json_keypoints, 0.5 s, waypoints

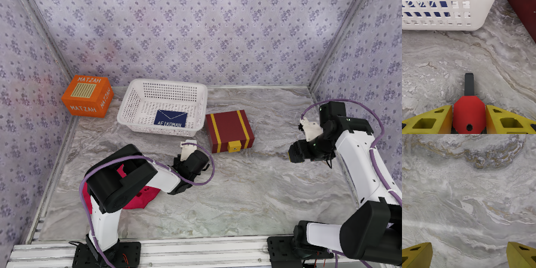R 253 -338 166, 24 2 -97, 9 -100 0, 60. L 344 49 18, 80 -5 -60, -8 -100 -2, 25. Camera -122 35 848, 57 -4 -82, -4 -100 2
{"right": {"points": [224.4, -340.5, 282.0, 249.8, -297.9, 165.6, 256.7, -377.5, 165.4]}, "left": {"points": [247.4, 55.5, 89.9, 341.9, 26.7, 18.0, 345.5, 72.0, 18.9]}}

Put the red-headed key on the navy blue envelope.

{"right": {"points": [234.4, -388.1, 286.4, 270.3, -351.8, 170.6, 258.8, -431.4, 170.0]}, "left": {"points": [184.4, -2.9, 138.0, 291.0, -45.3, 99.0, 290.1, -16.6, 80.3]}}
